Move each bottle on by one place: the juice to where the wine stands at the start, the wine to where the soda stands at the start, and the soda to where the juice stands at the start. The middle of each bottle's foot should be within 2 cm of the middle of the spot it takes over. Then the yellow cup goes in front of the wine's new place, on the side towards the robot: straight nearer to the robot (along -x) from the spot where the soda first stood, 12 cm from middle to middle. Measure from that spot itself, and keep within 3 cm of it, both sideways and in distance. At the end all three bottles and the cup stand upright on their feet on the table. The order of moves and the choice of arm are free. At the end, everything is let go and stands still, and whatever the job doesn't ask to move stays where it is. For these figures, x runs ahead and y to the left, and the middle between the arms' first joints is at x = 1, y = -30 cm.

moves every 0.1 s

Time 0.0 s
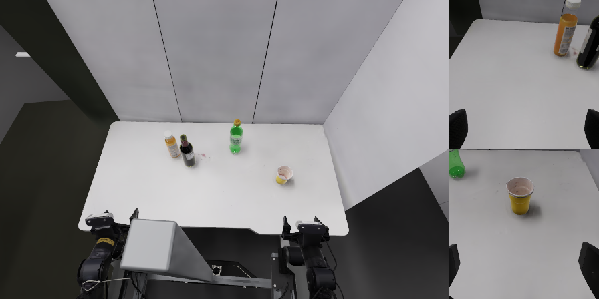C559 R568710304503553585600499498099 L409708308495553585600497508099

R496501509500497500500
R491502518500493500500
R483504531500489501500
R476504540501485501500
R467506547501482502500
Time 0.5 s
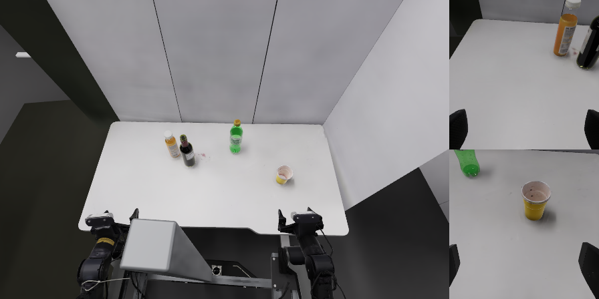C559 R564712311494555584600499508099 L409708308495553585600497508099

R460507551502481502500
R453507551503481503500
R449507549504482503500
R446506545504484503500
R444506543504485504500
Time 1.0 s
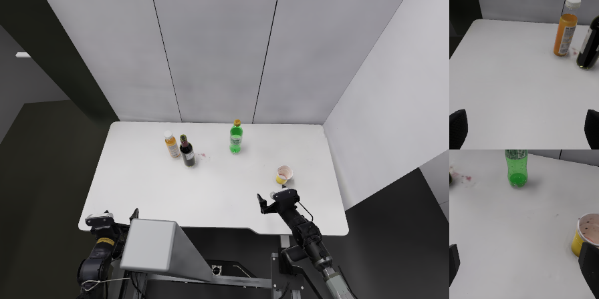C559 R543718333467554578593503537099 L409708308495553585600497508099

R443505540505487503500
R442503539506488503500
R440501538507490503500
R438502537507492503500
R438503536508494502500
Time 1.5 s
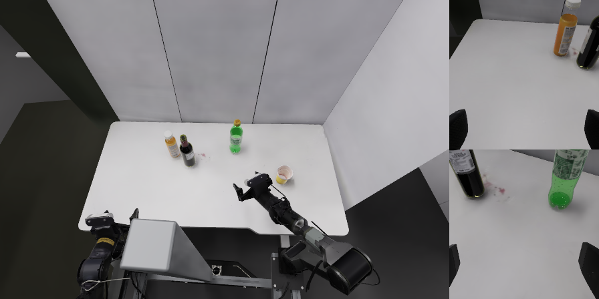C559 R519723347454551572585503552099 L409708308495553585600497508099

R439504535508495502500
R439505534508496502500
R438507532507496502500
R437509530507497502500
R437509529507499502500
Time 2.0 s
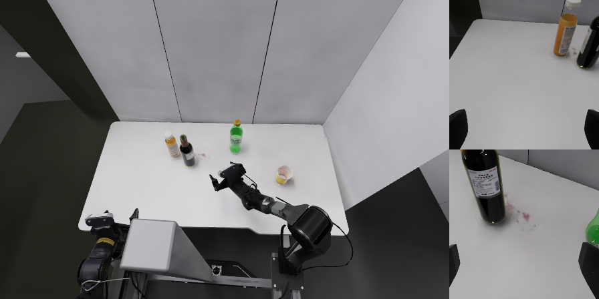C559 R493729360448545573582500558099 L409708308495553585600497508099

R439509528507500502500
R442509527506500503500
R450507523505500503500
R456506520505500503500
R467503515504501503500
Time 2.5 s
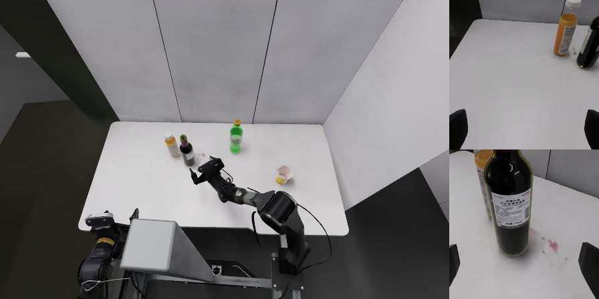C559 R472735370447540574581500558099 L409708308495553585600497508099

R475501512503501502500
R486498508503501501500
R493496505
R497496504
R498496503
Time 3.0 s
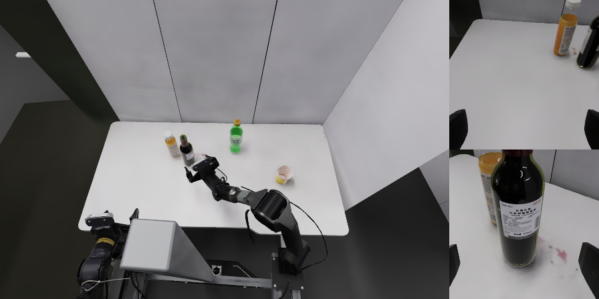C559 R467735372447539575582500558099 L409708308495553585600497508099

R498496503
R498496503
R498496503
R498496503
R498496503
R498497503
R499497502
R499498501
hold
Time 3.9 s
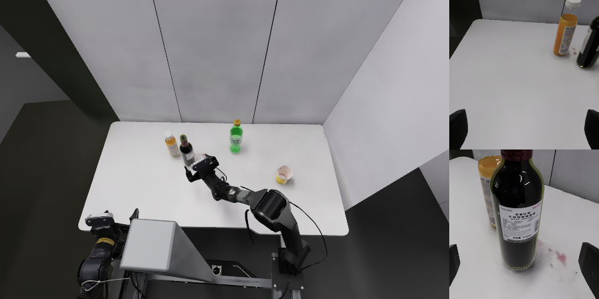C559 R467735373447538576582499558099 L409708308495553585600497508099

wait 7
R494503506
R488506513
R481510521
R480513525
R486512519
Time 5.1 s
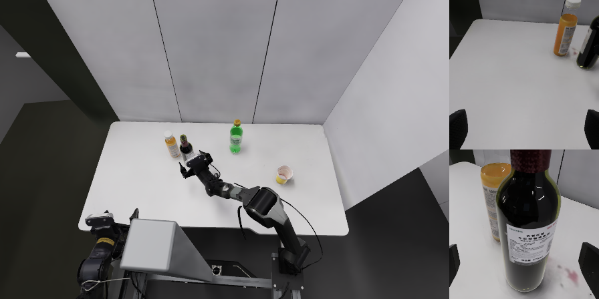C559 R459737379446536576581499558099 L409708308495553585600497508099

R490512518
R492511517
R492510516
R494509514
R497507510
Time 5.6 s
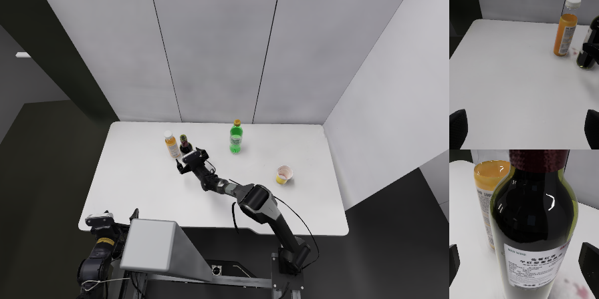C559 R455740385446536576581499558099 L409708308495553585600497508099

R499506509
R499505509
R499505509
R498505509
R498506508
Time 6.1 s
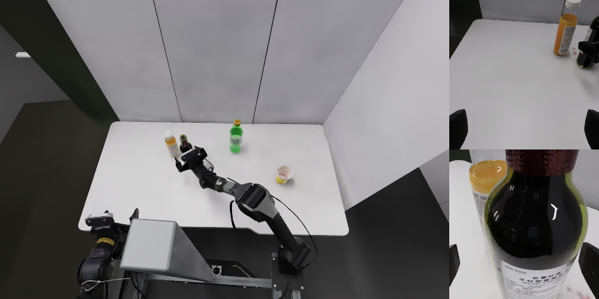C559 R453741387446536576581499558099 L409708308495553585600497508099

R499505507
R501504505498500500460
R503503504498500500460
R503502503498500500460
R502503501498500499460
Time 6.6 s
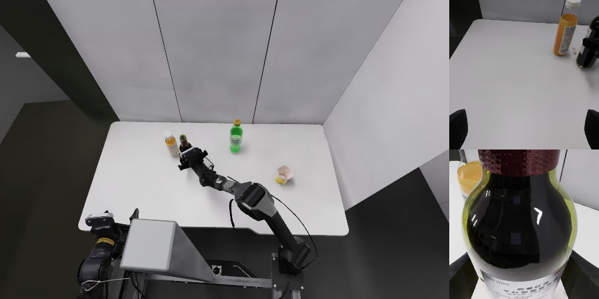C559 R454742390447536577582500557061 L409708308495553585600497508099

R500502499499499499460
R500502499499499499460
R500502499499499499460
R500503499
R500503498
R500502499
R500502499
R500502499
R500502499
R500502499
R500503499
R500502499
R500502499
R500502499
R500502499
R500502499
R499480504504500502490
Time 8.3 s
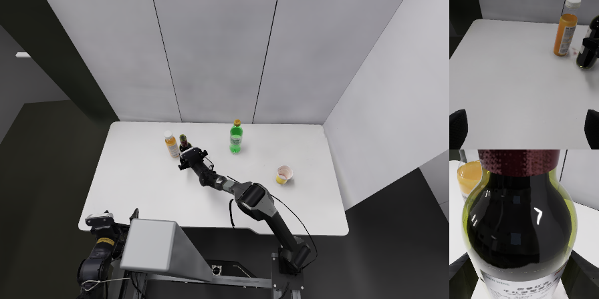C559 R454742390447537577582499557061 L409708308495553585600497508099

R498458508508501505490
R500445508508502505490
R503433508508503506490
R512427506509504507490
R512429508510504509490
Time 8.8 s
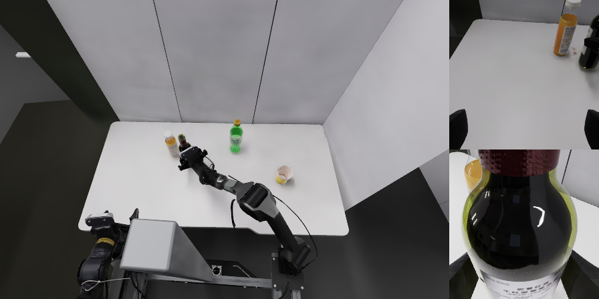C559 R454741388447541574581498559061 L409708308495553585600497508099

R518425507512505509490
R529429504512506510490
R539433501512506509490
R541436502512507510490
R542438502513507510490
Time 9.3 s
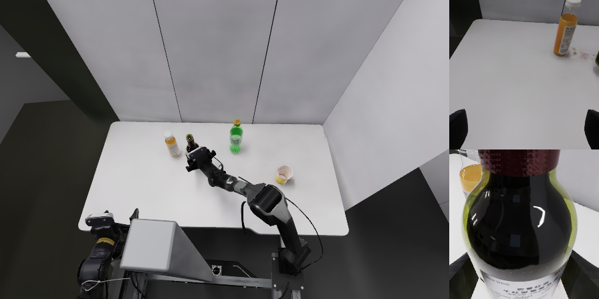C559 R466734383448542574582498558061 L409708308495553585600497508099

R542438501513506511490
R543438500514506511490
R532440504514505511490
R531441503514505511490
R534441501514504511490
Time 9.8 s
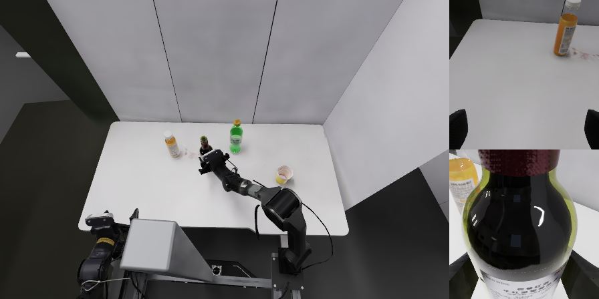C559 R479731379450542576583498556061 L409708308495553585600497508099

R540442499514504511490
R530444503514504511490
R530445502515504511490
R533447500515503511490
R538448497515503511490
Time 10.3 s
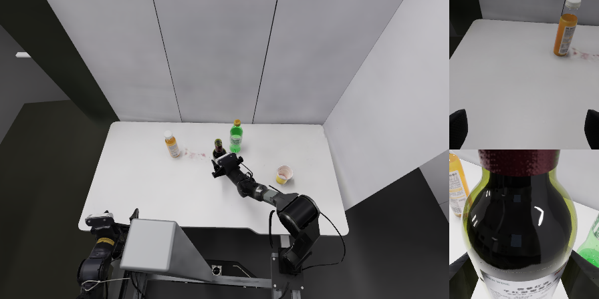C559 R496728374452542577584498554061 L409708308495553585600497508099

R528449501514503511490
R527452501514503511490
R530455499515502511490
R535458496515502510490
R527459499514502510490
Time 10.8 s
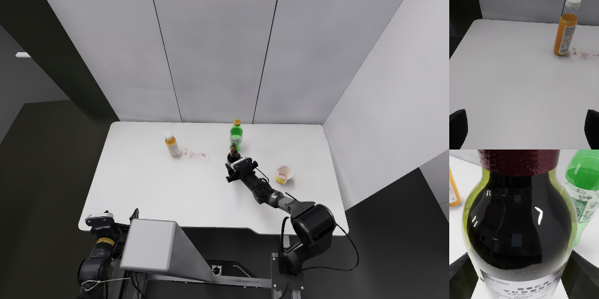C559 R511728369454542578586499551061 L409708308495553585600497508099

R525463499514502510490
R526466499514502510490
R530469496514501510490
R521467500514501510490
R517473501514501510490
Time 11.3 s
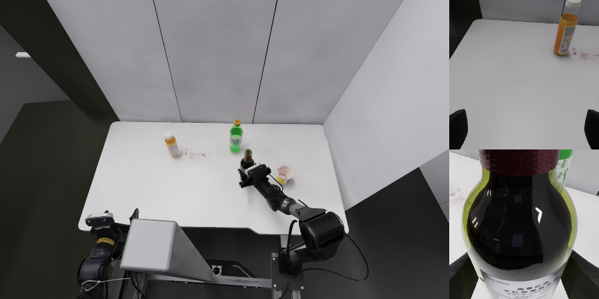C559 R524732364456542579587499549061 L409708308495553585600497508099

R517480501515501509490
R512477503515500509490
R506484505513500508490
R500490508513500508490
R498492508513500508490
